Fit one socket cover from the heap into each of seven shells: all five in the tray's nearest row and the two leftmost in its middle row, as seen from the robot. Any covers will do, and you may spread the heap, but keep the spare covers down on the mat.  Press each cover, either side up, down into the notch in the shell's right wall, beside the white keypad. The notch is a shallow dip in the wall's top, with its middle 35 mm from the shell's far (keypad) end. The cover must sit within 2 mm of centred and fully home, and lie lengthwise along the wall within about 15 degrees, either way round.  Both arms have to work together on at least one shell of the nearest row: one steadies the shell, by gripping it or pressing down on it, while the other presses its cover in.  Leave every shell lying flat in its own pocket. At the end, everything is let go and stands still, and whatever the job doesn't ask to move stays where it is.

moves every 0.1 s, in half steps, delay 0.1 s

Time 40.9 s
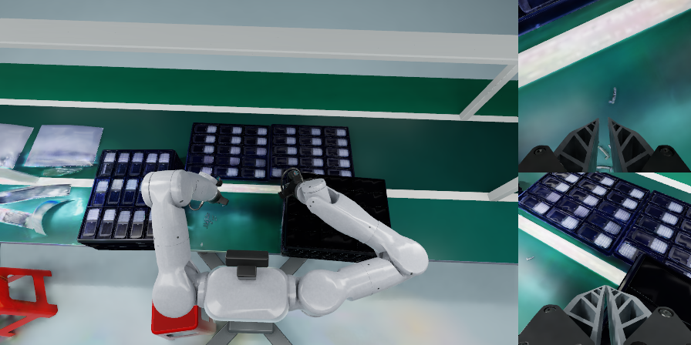C563 R529767375473580554589500546000e610722293 L456820375509598518589501454008e439685332

L514548499500522498500
L504524500500512498500
L498510498
hold
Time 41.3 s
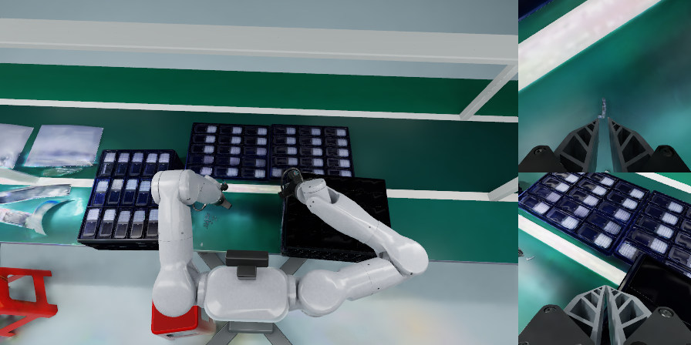C563 R529767375473580554589500546000e610722293 L459828376511598517583500444008e441692336

hold
L502512504
L505522508
L507522509500502500500
L507518507
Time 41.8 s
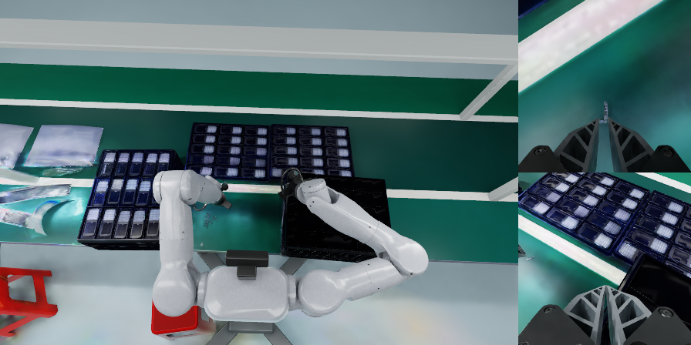C563 R529767375473580554589500546000e610722293 L459831377511598517583500444008e442695337

L508514505
L506514501
L506514501
L504514500
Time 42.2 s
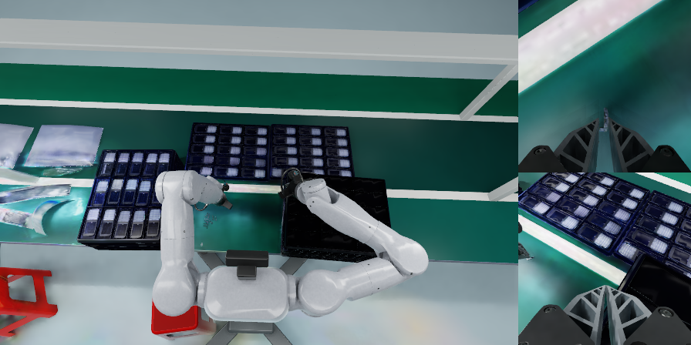C563 R529767375473580554589500546000e610722293 L459834377511598517583500444008e442698338

L504510500
L504508500
L504504500
hold
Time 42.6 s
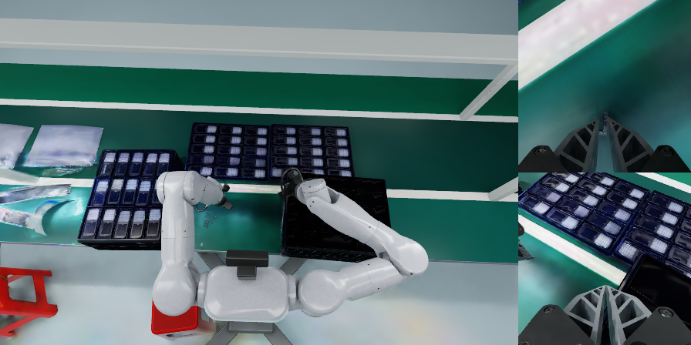C563 R529767375473580554589500546000e610722293 L460835377511598517583500444008e443699339

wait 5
L502502498
L502504498
L502504498498500500493
L502504498498500500493
L502502496
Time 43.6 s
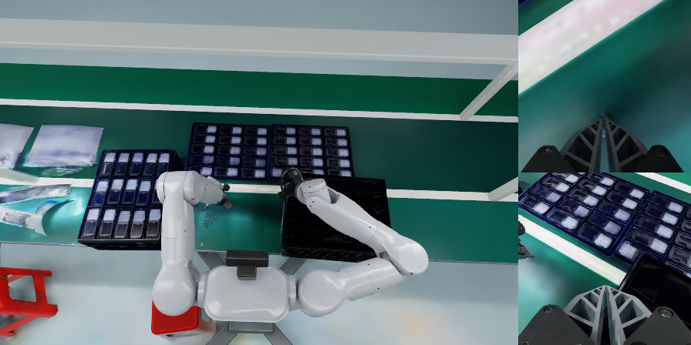C563 R529767375473580554589500546000e610722293 L460835378511598517583500444003e443699339

L502502494
L502504494
L502504494
L502502494
L502502494
L502504494
L502504494
L502502494
L502502494
L502504494
L502504494
L502502494
L502502494
L502504494
L502504494
L502482494
L501460494
L484420497502492500499
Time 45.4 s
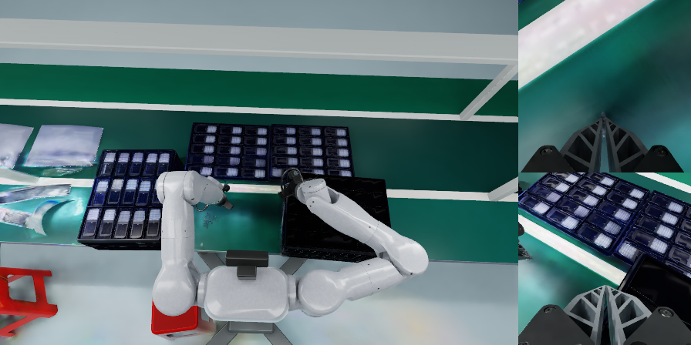C563 R529767375473580554589500546000e610722293 L460832377511598516582500443003e442695337

L466392493502484500499
L441382485502482500499
L427384480502480500499
L420388475502480500499
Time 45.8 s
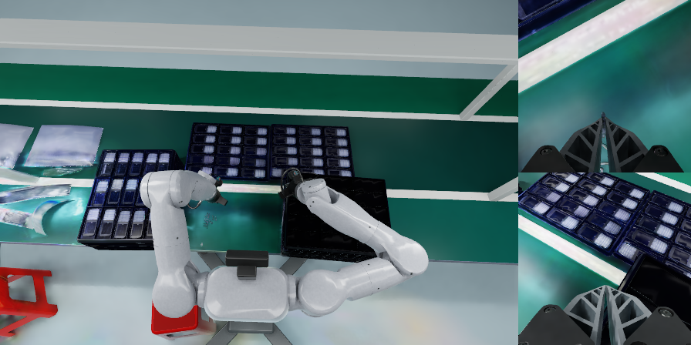C563 R529767375473580554589500546000e610722293 L450810373509598517588500453003e436678326

L418390475502480500499
L410396472502480500499
L406400472502480500499
L396416467502478498499
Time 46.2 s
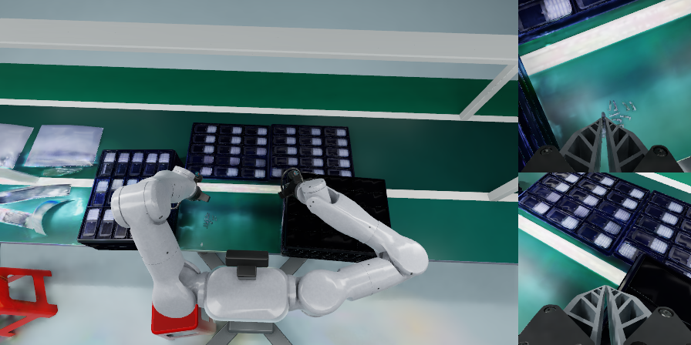C563 R529767375473580554589500546000e610722293 L433790366506598518594500465003e428665310

L388428466502478498499
L379454464502478500499
L372472465502478500499
L371494463500478498499
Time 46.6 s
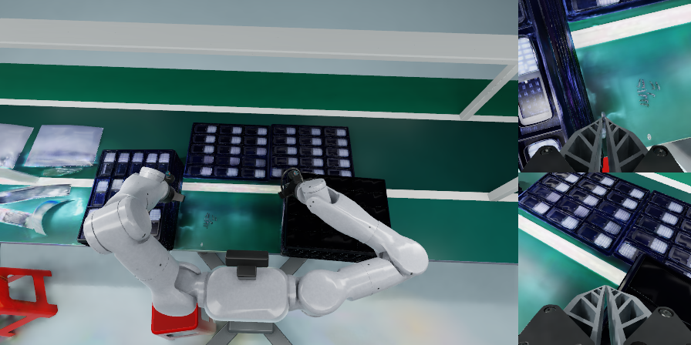C563 R529767375473580554589500546000e610722293 L412780360504598519597501477003e421660297

L368508465502478498499
L371518463502478500499
L371520463500478500499
L386522466500480498499
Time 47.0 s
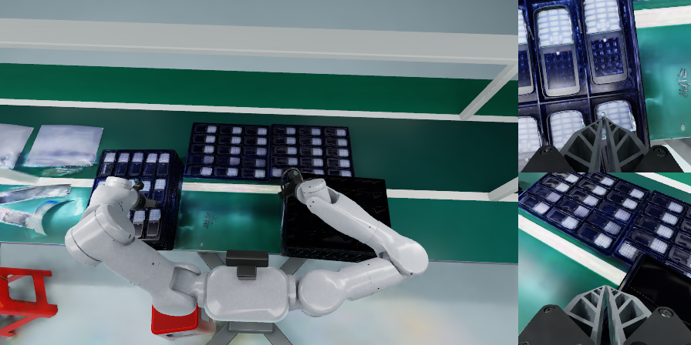C563 R529767375473580554589500546000e610722293 L386782353501598520600501490003e412663294

L400526469500480500499
L430522478500480500499
L455516484500480498499
L479508490498488500499
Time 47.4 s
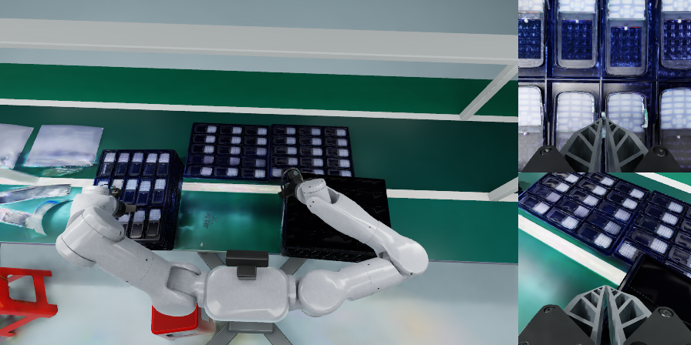C563 R529767375473580554589500546000e610722293 L368786348499598521600500504003e405667294

L492504495
hold
Le493502493
Le493502491
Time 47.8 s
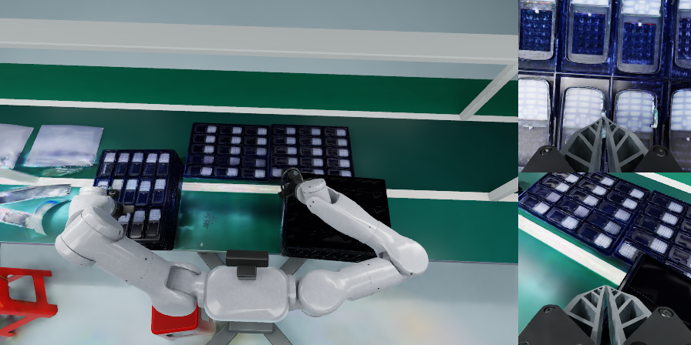C563 R529767375473580554589500546000e610722293 L366787347498598519600501508003e403668294

hold
hold
hold
L498516498
L498530498
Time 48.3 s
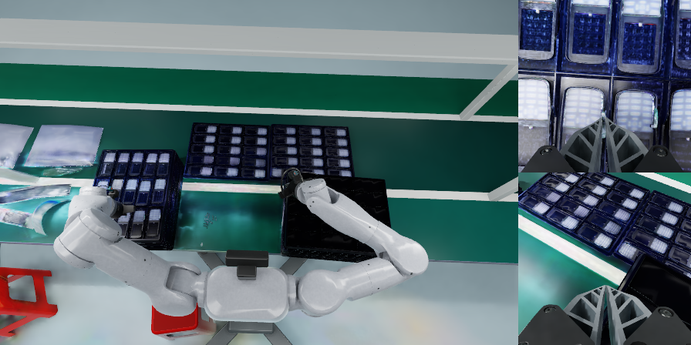C563 R529767375473580554589500546000e610722293 L366787347498598520600501508003e403669293

L500528498
L502520498
L500518500
L500518498
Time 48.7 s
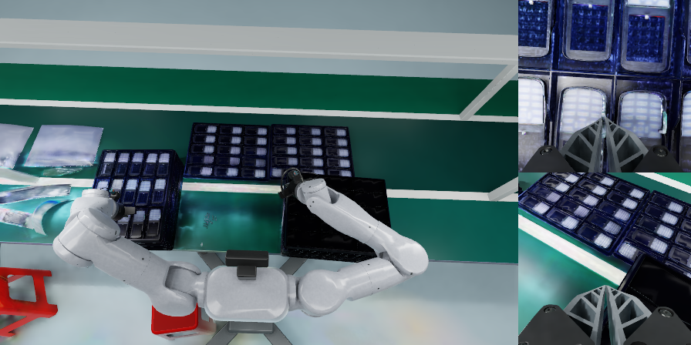C563 R529767375473580554589500546000e610722293 L366792347498598520600501508003e400671294

L498518498
L498512500
L498510500
L498512500
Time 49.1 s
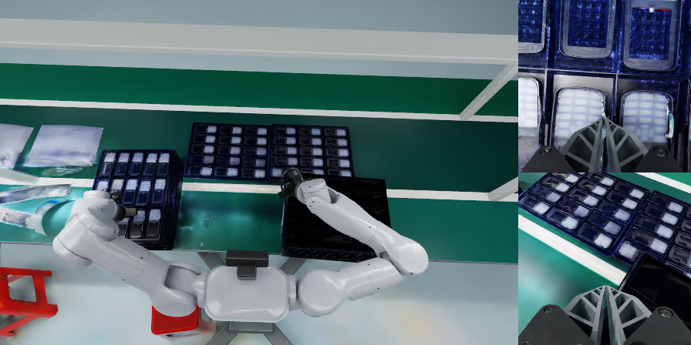C563 R529767375473580554589500546000e610722293 L366795347498598520600500508003e399672295

L500510498
L500508498
L500510498
L500510496
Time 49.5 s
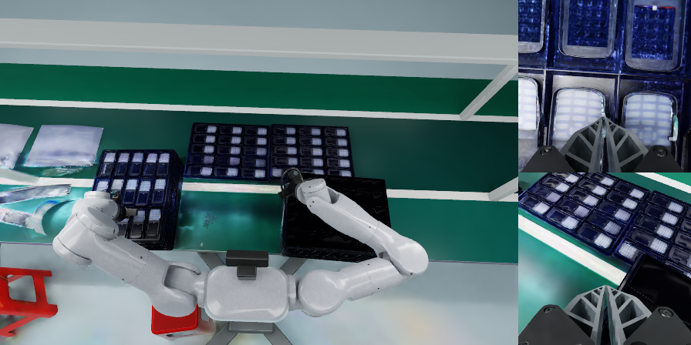C563 R529767375473580554589500546000e610722293 L366796347498598520600501508003e399673296

L500508496
L502506496
L502504496
L502504496
L502504496
L502504496
L502504496
L502504496
L502504496
L502504496
L502504496
L502504496
L500500498
L500496498
L500498498500500498514
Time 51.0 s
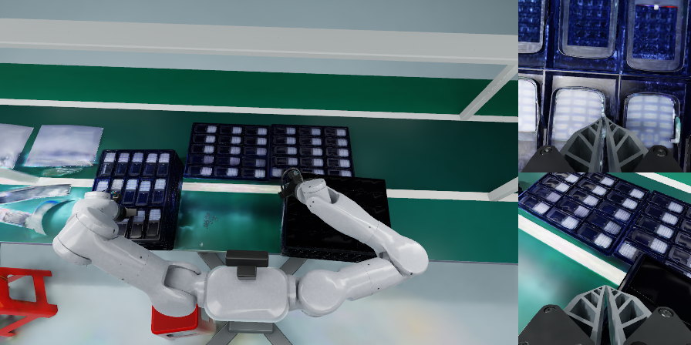C563 R529767375473580554589500546000e610722293 L365796347498598520600501508003e398673296

L500498498500500498507
hold
hold
hold
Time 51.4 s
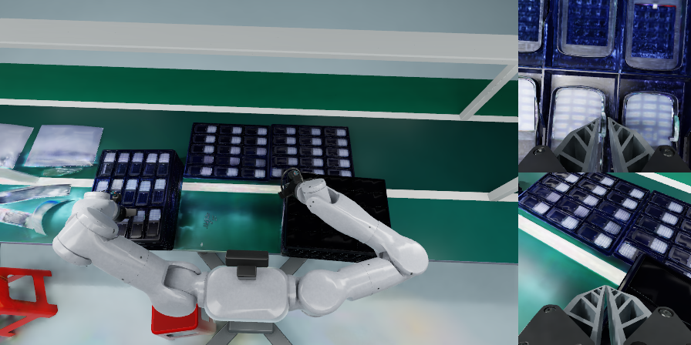C563 R529767375473580554589500546000e610722293 L366796347499598520600500508008e398673295

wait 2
L500478500
L500460500
L532440507
L564430507
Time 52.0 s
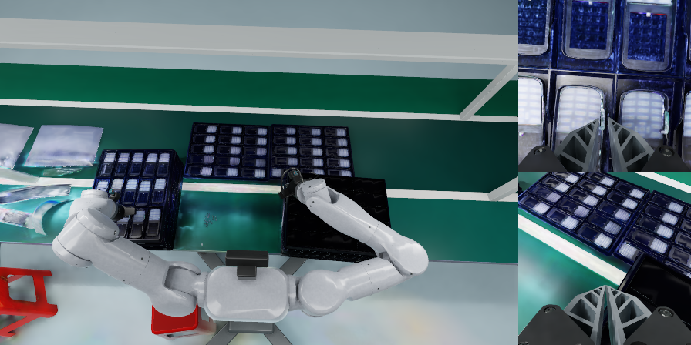C563 R529767375473580554589500546000e610722293 L368789347499598519600499508008e403669293

L597444512
L617462514502498502500
L632476511
L632480511500500502500
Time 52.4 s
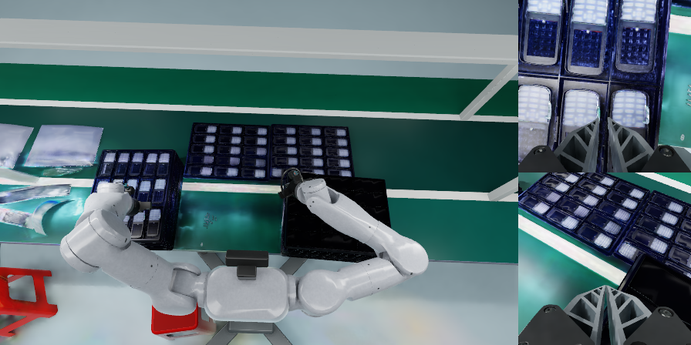C563 R529767375473580554589500546000e610722293 L387781349498598520599500511008e413661290

L630486511
L630492511498500500500
L626518511
L618544510498500502500
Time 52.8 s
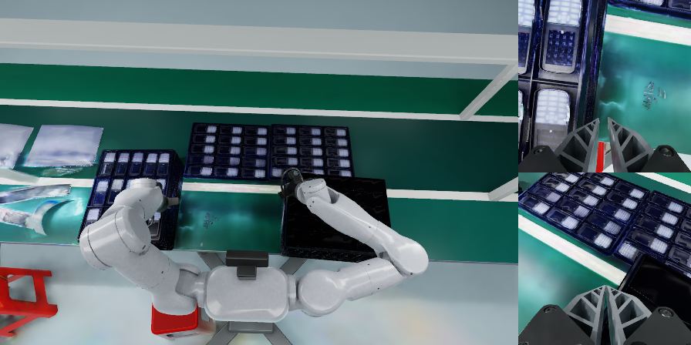C563 R529767375473580554589500546000e610722293 L413779352498598521599499514008e425656292

L606574505
L596590504498500502500e479542583
L584604501e414574589
L586610503496498496500
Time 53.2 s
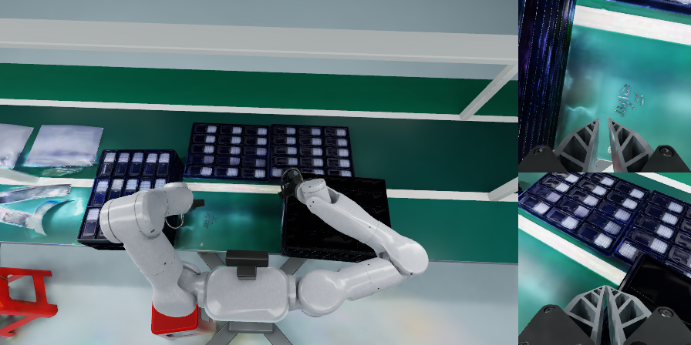C563 R529767375473580554589500546000e610722293 L432794355495598521599502516008e428662305

L582614503497496494500
L576616500496498496500e480614599
L560606499496498498500e493606582
L548594498496496498500
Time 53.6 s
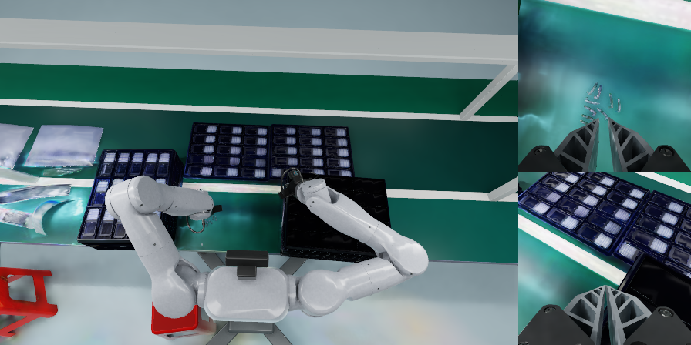C563 R529767375473580554589500546000e610722293 L447816357496598521598500518008e418682324

L526566496
L511546493498496500500e480556518
L504522498e473536506
L506508497
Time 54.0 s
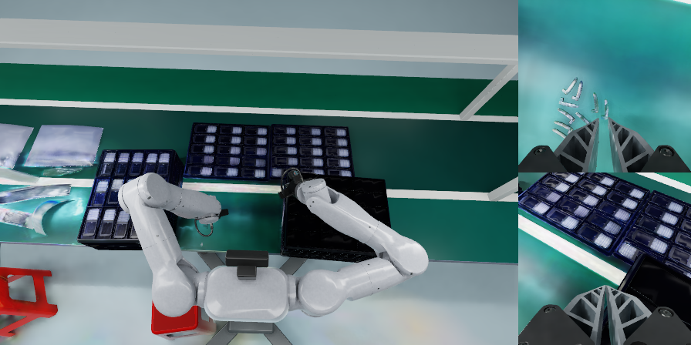C563 R529767375473580554589500546000e610722293 L451828357496598520598500521008e418695332

L504500500
hold
hold
L502512504
L501520510
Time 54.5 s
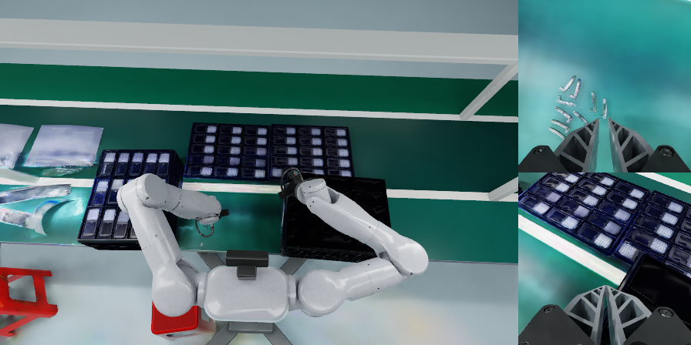C563 R529767375473580554589500546000e610722293 L451828357496598520598500521008e417697332

L499522510e476536502
L501518508e466540497
L502514502
L502512502
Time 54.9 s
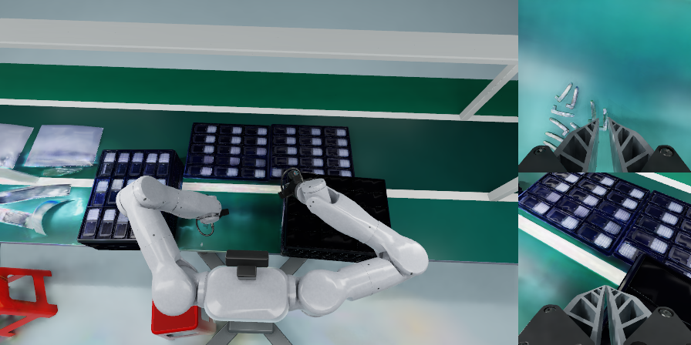C563 R529767375473580554589500546000e610722293 L451832359495598520598500521008e413702332

L502512500e480526496
L502512500e476530496
L502512496
L502510498
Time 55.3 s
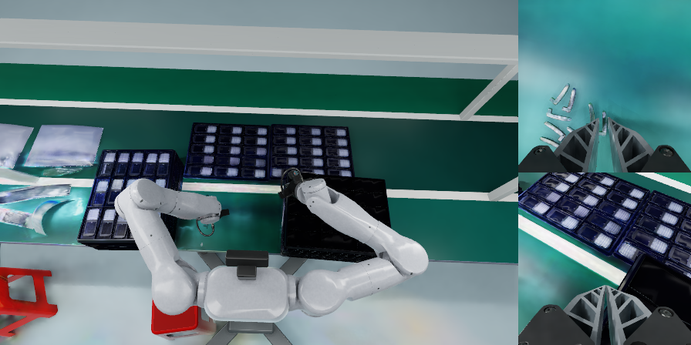C563 R529767375473580554589500546000e610722293 L451834359496598520598500521008e410706332

L502504500
Le494508498
Le494508498
hold
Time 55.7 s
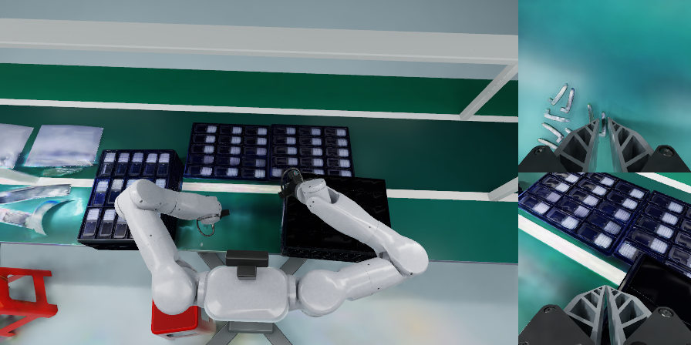C563 R529767375473580554589500546000e610722293 L451835360496598520598500521008e410708332

hold
L500504498
L500504498
L500504498500500500493
L500504498500500500493
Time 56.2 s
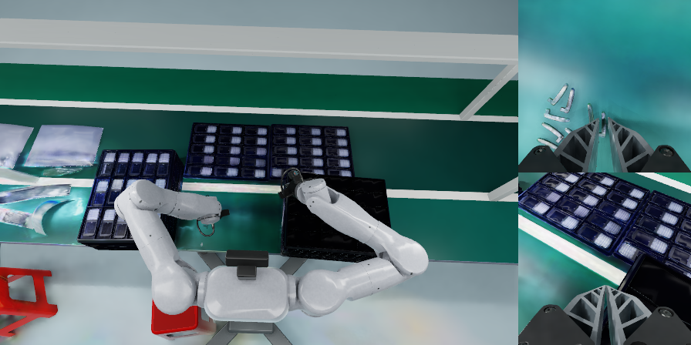C563 R529767375473580554589500546000e610722293 L451835360496598520598500521005e410708332

L500500498
L500500500
hold
hold
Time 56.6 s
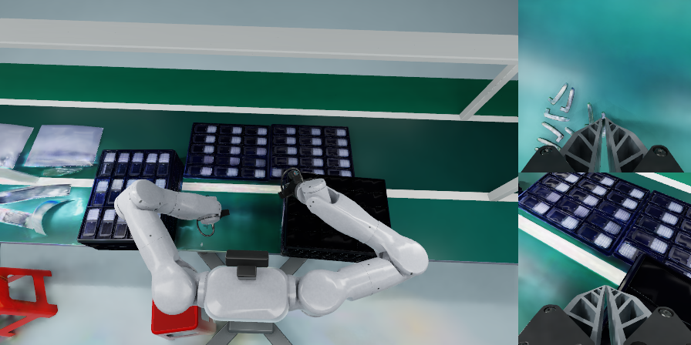C563 R529767375473580554589500546000e610722293 L451835360496598520598500521003e410708332

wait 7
L500498500500500500514
L500498498500500500508
hold
hold
hold
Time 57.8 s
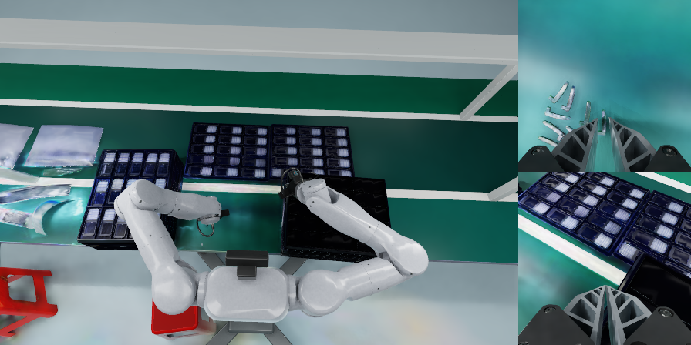C563 R529767375473580554589500546000e610722293 L451835359496598519598500521010e409707331

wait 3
L500480500
L500462498
L505466492
L506476482e475498484
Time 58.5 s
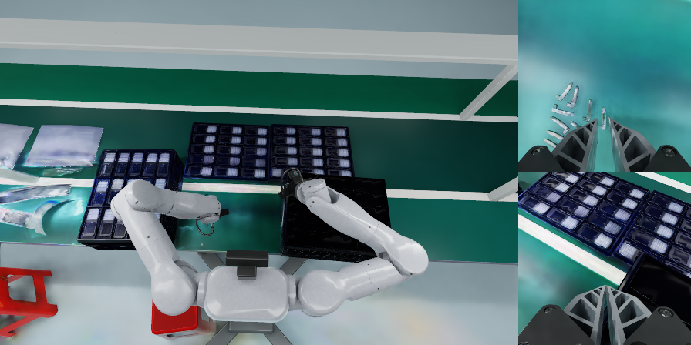C563 R529767375473580554589500546000e610722293 L451830359495598520598500521010e408705330

L503488486e479506488
L504498494
hold
hold
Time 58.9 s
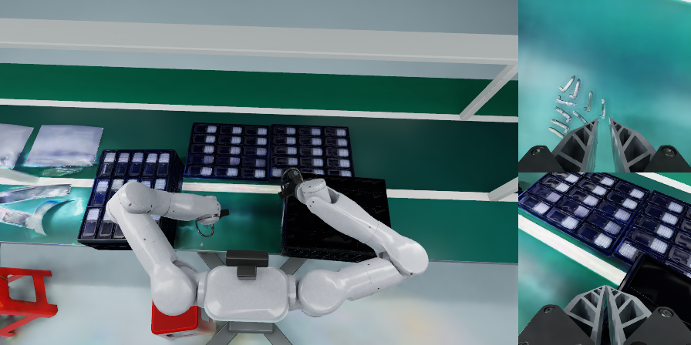C563 R529767375473580554589500546000e610722293 L452828357496598520598500521010e405705328

L500514504
L499522508498498500500
L497522510
L499518508
L499514506e496516502
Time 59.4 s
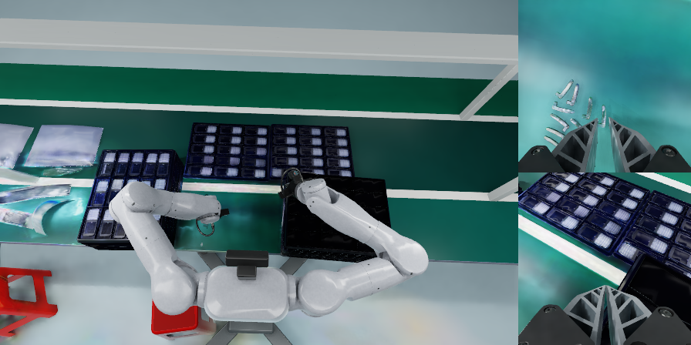C563 R529767375473580554589500546000e610722293 L451831359495598519597500522010e406707330

L500514502e496516502
L500516498
L500514498
L502510500
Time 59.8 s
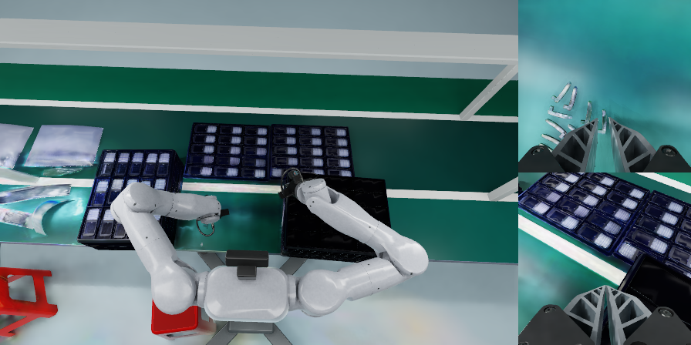C563 R529767375473580554589500546000e610722293 L451834359495598519598500522010e406710330

L502510500
L502506500
hold
hold
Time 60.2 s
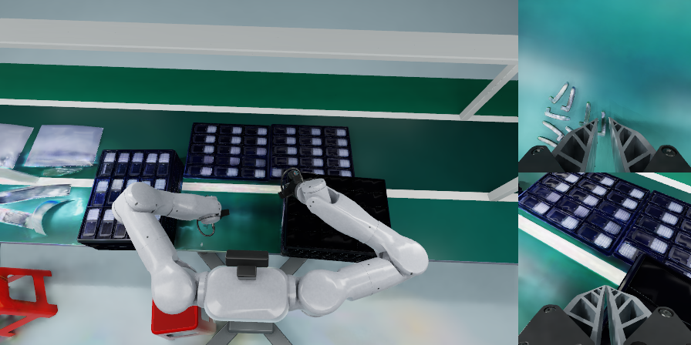C563 R529767375473580554589500546000e610722293 L451835359495598519597500522010e407711331

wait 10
L500504500
L500504500
L500504498500500500491
L498504498500500500491
L498502496
L498502496
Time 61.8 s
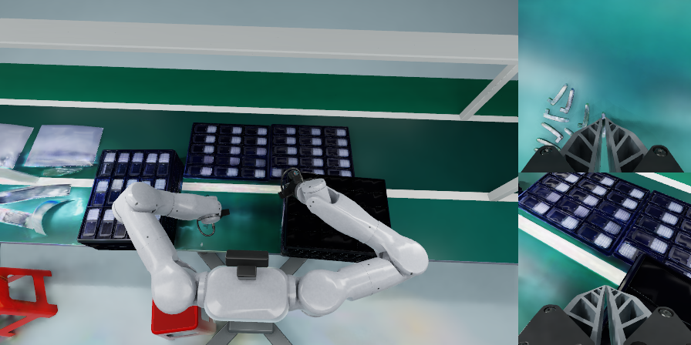C563 R529767375473580554589500546000e610722293 L452835360495598520598500522003e407710331

L498502496
L498502496
L498502496
L498502496
L498502496
L498502496
L498502496
L498502496
L498502496
L498502496
L498502496
L498502496
L498502496
L498502496
L498482496
L498462496
L488424503
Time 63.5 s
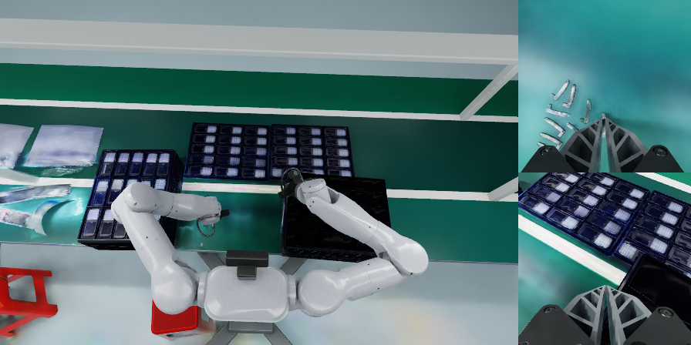C563 R529767375473580554589500546000e610722293 L451833359495598519598500522003e405709329

L478398502
L460384501502502498499
L448382498e420456397
L438382497e420476383
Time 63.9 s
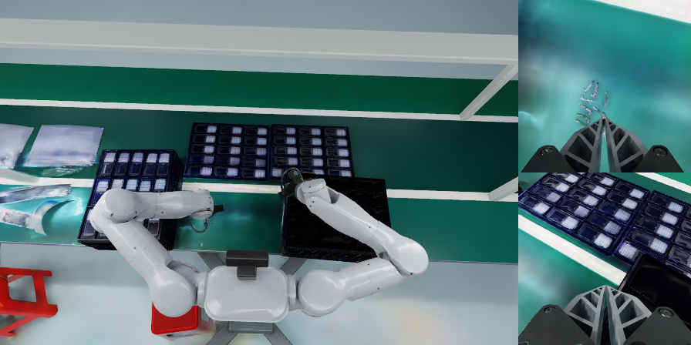C563 R529767375473580554589500546000e610722293 L445814357496598518598501520003e396698317

L438384497504500498499
L428392498
L420398497506500497499
L406416496504500496499
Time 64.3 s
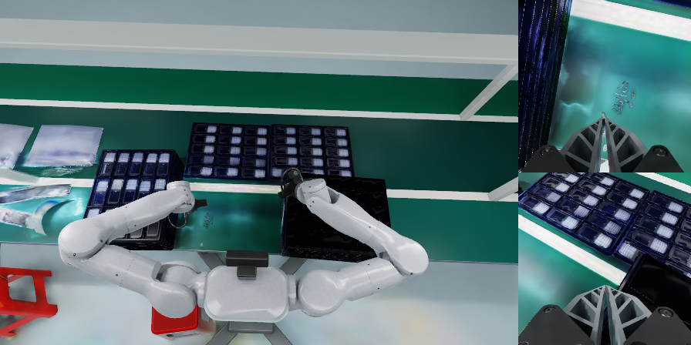C563 R529767375473580554589500546000e610722293 L430792355495598518598502519003e382700294

L400432498504500494499
L392454501506500495499
L391470505507502491499e496592425
L340488491e501532418
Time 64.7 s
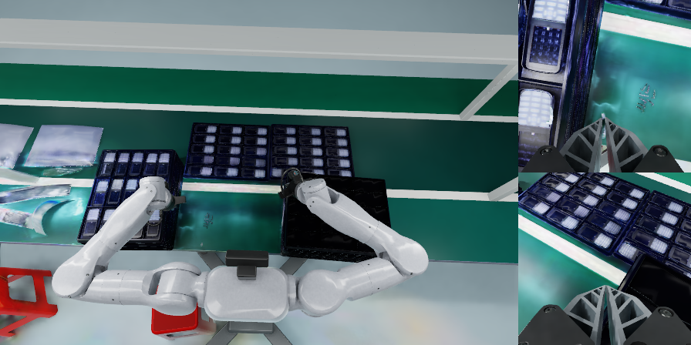C563 R529767375473580554589500546000e610722293 L413780354498598520599499516003e374723275

L333500484501488506499e501502418
L353504480501484510499e502482432
L397502479499488510499e502478454
L445502485497494508499e500482478
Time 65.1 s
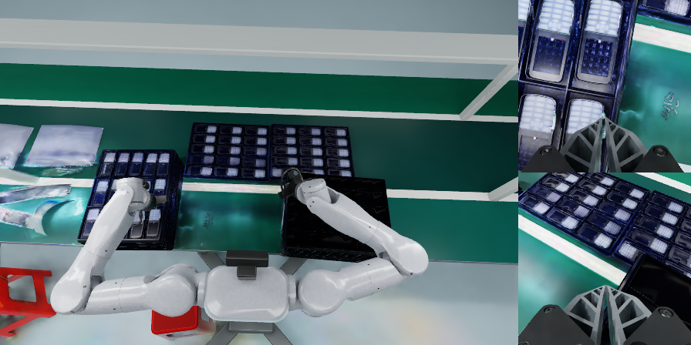C563 R529767375473580554589500546000e610722293 L395780353496598521598500520003e374726267

L484502495
hold
hold
hold
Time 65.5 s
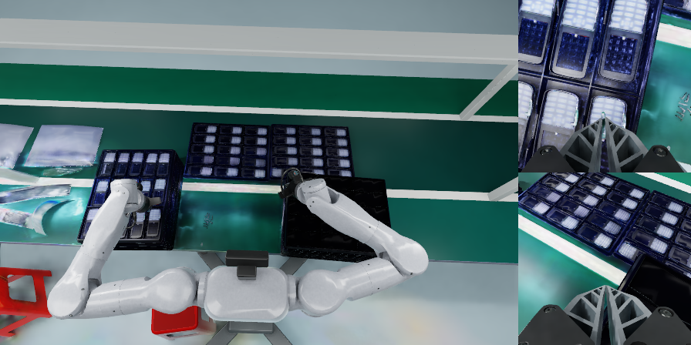C563 R529767375473580554589500546000e610722293 L391781352493598520598503522003e374724265

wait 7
L502500500e500500500
L510504505500502498499e499500506
L523508512500506496499e499502512
L535510517501508494499e498502520
L542512522501510492499e498500526
L548514524501512494499e499498532
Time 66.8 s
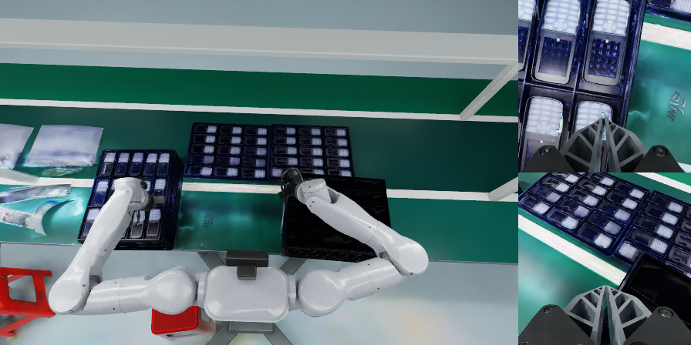C563 R529767375473580554589500546000e610722293 L397782355498598521599498516003e373724269

L554514525501514494499e499496536
L558512525501516494499e501490540
L556512523498516496499e502486542
L554512521498516498499e504480545
